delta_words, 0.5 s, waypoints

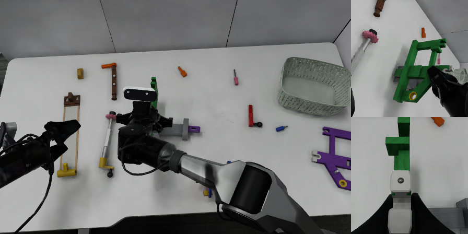R -86 727 366, 7 71 70, 99 0 -10, 12. L -273 652 260, 53 53 67, 53 -82 22, 99. Camera 861, -2 90 43, 100 2 0

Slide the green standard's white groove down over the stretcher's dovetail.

R right 1 down 19 away 1 ccw 1 close 12 L right 0 tipaway 0 open 1
